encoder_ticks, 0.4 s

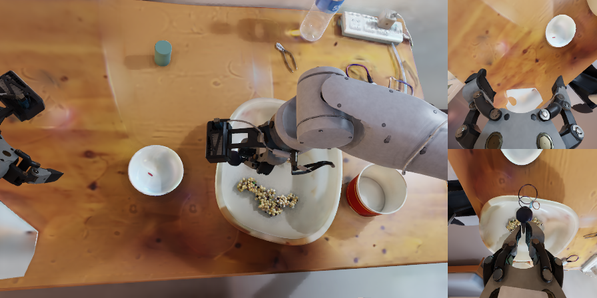R joints -10 -70 0 -87 -20 -17 72, 394 9 146, 1 21 -98, 100 -7 0, 8. L joints 95 -34 -102 -102 30 -41 -56, 392 391 187, 42 -39 -82, -69 -73 0, 121. Camera 142 205 874, 34 -19 -92, -4 -98 18
1934,1257,2047,1056,1819,1859,2869,8,3130,1663,891,892,2394,1580,1407,121

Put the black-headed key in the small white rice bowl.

1952,1127,2017,1150,1839,1910,2857,0,3130,1663,891,892,2394,1580,1407,121
